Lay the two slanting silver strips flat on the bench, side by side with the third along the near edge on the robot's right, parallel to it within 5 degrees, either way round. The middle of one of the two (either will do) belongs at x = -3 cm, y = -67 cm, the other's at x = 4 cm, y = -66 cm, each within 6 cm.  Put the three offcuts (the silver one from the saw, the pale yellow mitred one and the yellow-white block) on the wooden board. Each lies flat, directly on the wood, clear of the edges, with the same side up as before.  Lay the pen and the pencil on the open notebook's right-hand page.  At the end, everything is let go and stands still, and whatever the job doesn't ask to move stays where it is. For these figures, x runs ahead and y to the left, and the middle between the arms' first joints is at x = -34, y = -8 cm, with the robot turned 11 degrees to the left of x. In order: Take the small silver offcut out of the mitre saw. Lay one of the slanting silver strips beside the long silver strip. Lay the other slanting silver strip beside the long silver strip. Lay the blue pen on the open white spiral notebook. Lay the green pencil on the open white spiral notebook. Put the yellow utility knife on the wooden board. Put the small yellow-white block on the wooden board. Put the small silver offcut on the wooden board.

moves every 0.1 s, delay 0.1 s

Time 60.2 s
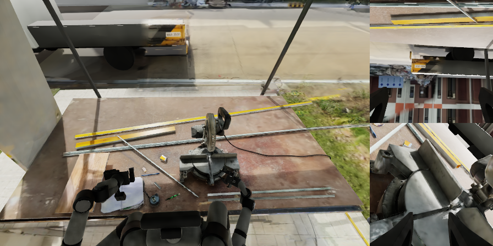C547 R551753370422521559542447574033e550751261 L419694348495560580400503492089e391710250

R471497502499491498500
R464494503498490498500
R476495502499493498500
R476496503499492498500e516494503
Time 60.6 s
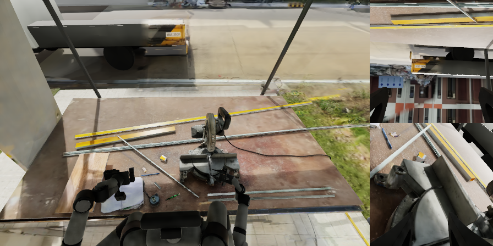C547 R540751370416523550533448579033e554750261 L419694348495560580400503492089e391710250

R471497503499490497500e519493505
R465494504500489497500
R478495503500493498500
R477496503499494498500
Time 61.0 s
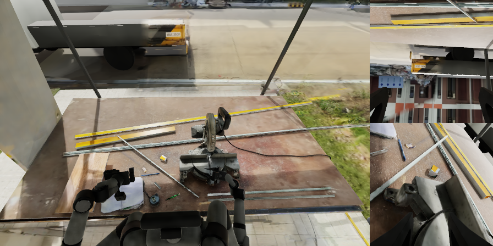C547 R527750371411525538520448583033e558748264 L419694348495560580400503492089e391710250

R471496504499492497500
R464493505500490497500e517493517
R478495505500494497500e516493513
R478497504500494497500
